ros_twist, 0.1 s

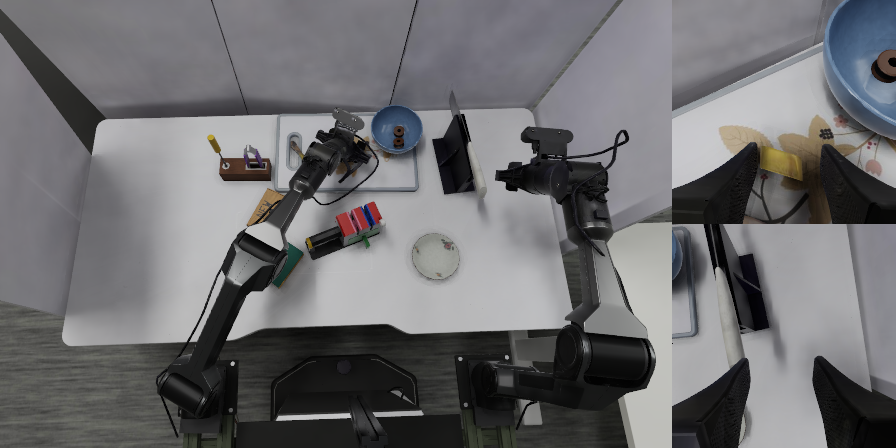R 395 -359 224, 44 -6 -90, -10 -99 2, 45. L 585 -28 34, 58 -34 -74, -51 -86 -1, 46. Camera 59 30 998, 30 -1 -95, -2 -100 0

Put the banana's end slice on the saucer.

right_twist: {linear: {x: -0.029, y: -0.031, z: 0.018}, angular: {x: -0.01, y: -0.24, z: -0.16}}
right_gripper: {position: 0.046}
left_twist: {linear: {x: -0.005, y: 0.002, z: -0.001}, angular: {x: 0.00, y: 0.00, z: 0.00}}
left_gripper: {position: 0.046}
